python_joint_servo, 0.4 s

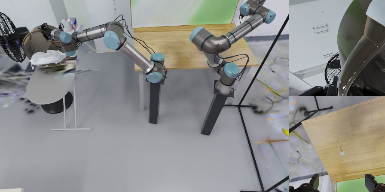R joints 45 -127 110 -96 -70 -42, 377 -346 1148, 51 -1 -86, -2 100 -3, 87. L joints 186 -45 65 -192 -114 -71, -113 1208 1106, 32 94 -14, -30 -4 -95, 17. Camera -1302 52 2027, 62 17 -77, 25 -97 0
right.servo_j([0.784, -2.221, 1.919, -1.672, -1.215, -0.733])
right.gripper.move(0.087)
left.servo_j([3.239, -0.777, 1.141, -3.355, -1.989, -1.241])
left.gripper.move(0.017)

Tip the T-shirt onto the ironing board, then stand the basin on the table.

left.servo_j([3.280, -0.718, 1.120, -3.540, -2.042, -1.398])
left.gripper.move(0.000)
